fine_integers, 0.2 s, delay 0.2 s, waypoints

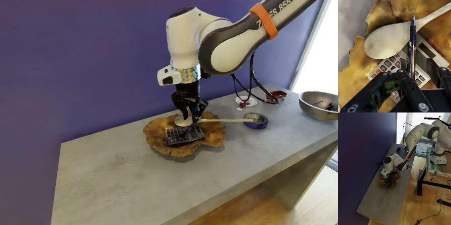R 547 439 92, 5 -15 -99, -93 -36 1, 36. Camera 146 739 442, 74 -39 -54, -49 -87 -4
54668,43892,9172,25068,-17132,1988,3603

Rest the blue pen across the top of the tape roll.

54151,44846,7044,25070,-17147,2091,3584
